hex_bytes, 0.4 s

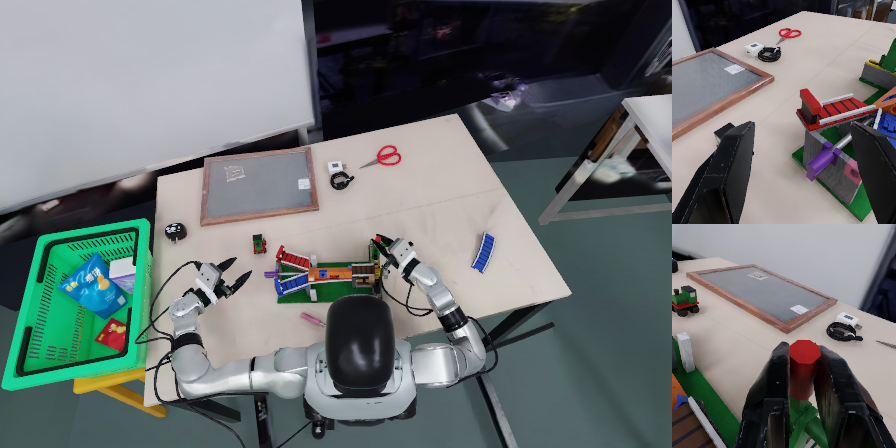R 88 931 501, -69 8 72, 70 -17 69, 15. L -267 920 419, 65 18 74, 75 -1 -66, 53. Camera 1095, -2 86 51, 100 2 0

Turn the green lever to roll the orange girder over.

7EB7C87C07BE9266DDD878008008008008008005A0
